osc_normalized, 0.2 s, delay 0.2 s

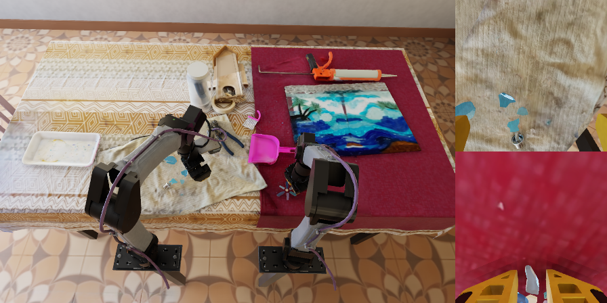R 256 -266 12, -1 0 -100, -89 -45 1, 17. L 284 87 123, 9 -14 -99, -85 -52 0, 93. Camera -148 -16 955, 50 0 -87, 1 -100 1

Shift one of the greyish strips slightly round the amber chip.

[0.016, 0.000, 0.082, -0.009, -0.085, 0.000, 0.66, 0.000, 0.000, 0.000, 0.000, 0.000, 0.000, -0.99]
